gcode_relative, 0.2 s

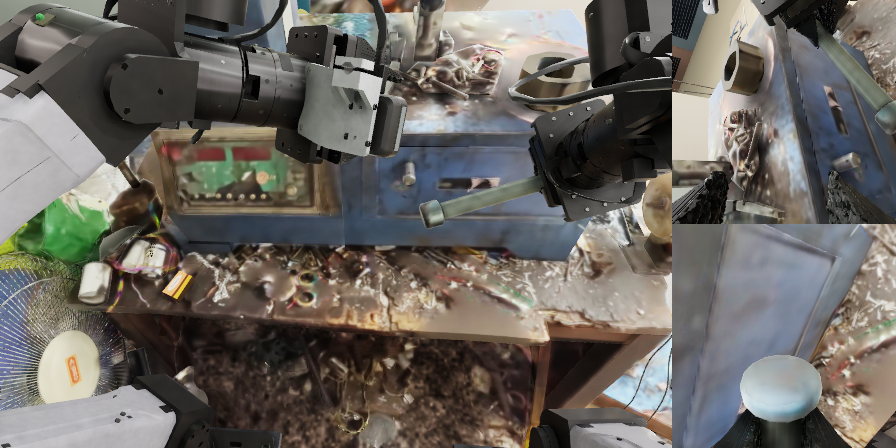R 263 -196 221, 56 -2 -83, -80 -30 -53, 19. L 240 -9 331, 43 -78 -44, -54 17 -82, 52. Camera -97 -4 564, 64 9 -76, 8 -100 -5

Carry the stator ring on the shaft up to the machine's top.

T1 G91 G1 X-3.0 Y8.6 Z-27.4 A2.1 B3.4 C-2.4 S0.0
T2 G91 G1 X0.0 Y0.0 Z0.0 A0.0 B0.0 C0.0 S52.2
